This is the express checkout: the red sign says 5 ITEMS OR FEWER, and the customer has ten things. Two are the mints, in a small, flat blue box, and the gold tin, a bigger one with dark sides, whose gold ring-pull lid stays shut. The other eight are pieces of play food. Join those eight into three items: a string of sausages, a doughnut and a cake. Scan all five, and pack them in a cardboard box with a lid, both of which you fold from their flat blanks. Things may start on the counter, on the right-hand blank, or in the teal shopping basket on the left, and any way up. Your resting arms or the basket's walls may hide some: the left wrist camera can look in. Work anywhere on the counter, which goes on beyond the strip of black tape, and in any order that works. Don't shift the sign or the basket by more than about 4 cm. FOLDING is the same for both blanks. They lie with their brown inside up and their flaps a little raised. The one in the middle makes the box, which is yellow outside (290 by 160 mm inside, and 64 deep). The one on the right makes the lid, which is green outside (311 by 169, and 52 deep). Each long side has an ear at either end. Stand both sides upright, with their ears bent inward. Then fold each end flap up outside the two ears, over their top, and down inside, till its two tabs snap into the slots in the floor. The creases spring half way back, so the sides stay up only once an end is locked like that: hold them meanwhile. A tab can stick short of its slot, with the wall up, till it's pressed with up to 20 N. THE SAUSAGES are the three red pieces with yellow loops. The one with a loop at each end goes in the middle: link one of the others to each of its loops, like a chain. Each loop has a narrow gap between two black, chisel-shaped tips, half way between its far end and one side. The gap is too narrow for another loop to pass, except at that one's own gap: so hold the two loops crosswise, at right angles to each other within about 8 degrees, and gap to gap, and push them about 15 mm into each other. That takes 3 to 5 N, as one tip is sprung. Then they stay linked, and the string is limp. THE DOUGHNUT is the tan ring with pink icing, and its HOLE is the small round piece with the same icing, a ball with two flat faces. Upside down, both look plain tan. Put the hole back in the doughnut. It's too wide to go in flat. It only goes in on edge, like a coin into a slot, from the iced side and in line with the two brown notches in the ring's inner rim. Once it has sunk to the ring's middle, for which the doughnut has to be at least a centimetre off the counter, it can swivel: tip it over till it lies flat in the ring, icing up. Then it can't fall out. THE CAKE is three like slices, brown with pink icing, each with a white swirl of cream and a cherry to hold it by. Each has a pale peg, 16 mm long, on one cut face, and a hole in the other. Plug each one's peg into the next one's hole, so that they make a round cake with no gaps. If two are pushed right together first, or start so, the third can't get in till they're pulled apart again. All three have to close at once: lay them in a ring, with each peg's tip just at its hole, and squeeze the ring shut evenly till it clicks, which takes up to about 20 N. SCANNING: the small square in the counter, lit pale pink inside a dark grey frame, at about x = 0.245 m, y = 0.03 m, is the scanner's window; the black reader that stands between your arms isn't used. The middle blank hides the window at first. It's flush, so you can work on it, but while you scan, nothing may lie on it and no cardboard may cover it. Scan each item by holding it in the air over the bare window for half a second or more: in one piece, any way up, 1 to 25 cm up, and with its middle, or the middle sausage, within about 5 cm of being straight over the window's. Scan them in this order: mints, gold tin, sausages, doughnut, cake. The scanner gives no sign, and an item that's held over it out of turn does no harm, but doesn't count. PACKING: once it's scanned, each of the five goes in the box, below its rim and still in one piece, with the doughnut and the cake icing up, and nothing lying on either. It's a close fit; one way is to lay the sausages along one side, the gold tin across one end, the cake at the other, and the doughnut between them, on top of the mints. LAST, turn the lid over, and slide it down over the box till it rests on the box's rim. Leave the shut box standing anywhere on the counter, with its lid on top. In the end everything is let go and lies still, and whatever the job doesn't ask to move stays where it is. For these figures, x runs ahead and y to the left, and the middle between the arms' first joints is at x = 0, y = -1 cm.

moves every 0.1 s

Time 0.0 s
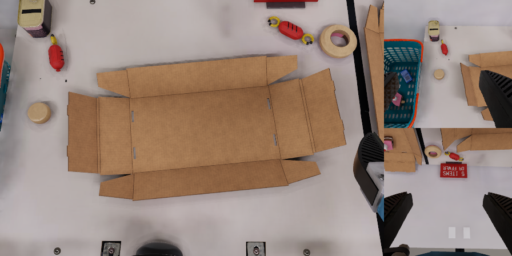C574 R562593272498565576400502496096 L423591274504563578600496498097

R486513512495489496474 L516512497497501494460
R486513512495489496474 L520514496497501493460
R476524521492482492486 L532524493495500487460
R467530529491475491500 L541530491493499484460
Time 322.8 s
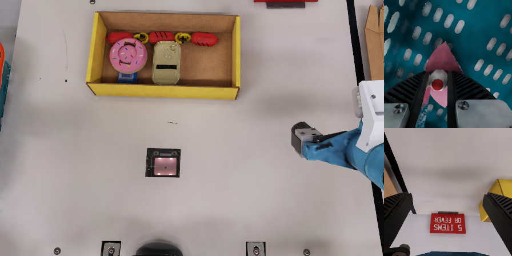C574 R558638288495585553400499492095 L363691287492598516589500545020

L500425500503500503490
L498423501503500503490
L498423501503500503490
L498423500503500503490
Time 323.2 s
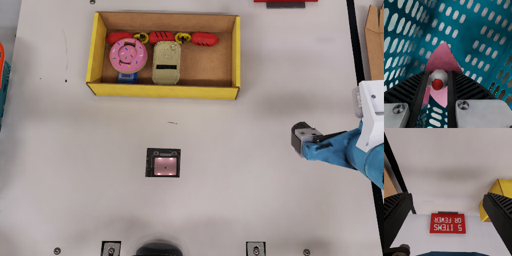C574 R558638288495585553400499492095 L363668287490597520589500545020

L499423499502500504490
L505425498502500504490
L510426497503500504490
L533445498502507502490
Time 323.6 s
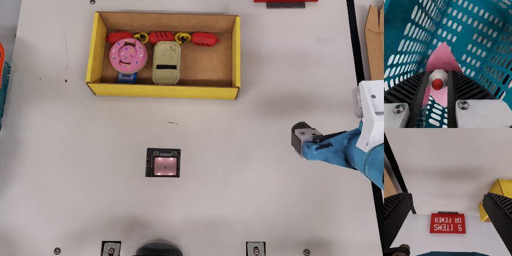C574 R558638288495585553400499492095 L365646287486596523589502545020

L552463498501513500490
R525502498496508500460 L566481498499517499490
R549504496493517501460 L571492496499517499490
R566506494490523501470 L572497495499516499490
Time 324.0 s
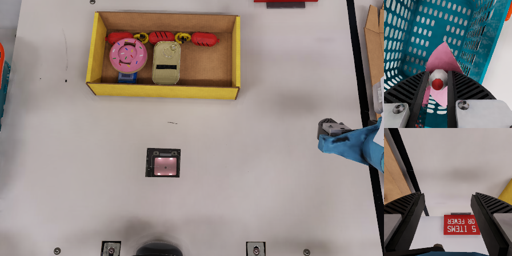C574 R565638289500586552400500501062 L382640288491596525595501530020

R569508491488525503489 L570498495499515499490
R568509490488525504500 L569497495500515499490
R568508490488525504500 L569497495500515500490
R567508490488525505500 L569497495500515500490
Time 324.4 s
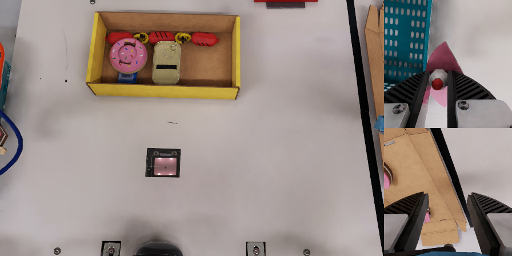C574 R592640287512592537406499534052 L410641287499597525600499509020

R568507490489525506500 L568497495500515500490
R568507489489526507500 L567497495500515500490
R569507488489526507500 L567497495500515500490
R565512488490526508500 L566497495500515500490
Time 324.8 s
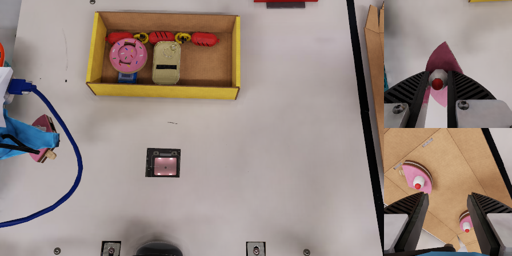C574 R615642286515596523420498560052 L433641285504597525599498489020

R562516487490525508500 L566498497500515500490
R540531489492517507500 L567498499500515500490
R519543491493509505500 L568497500500515500490
R504533493496503504500 L569496501501515500490
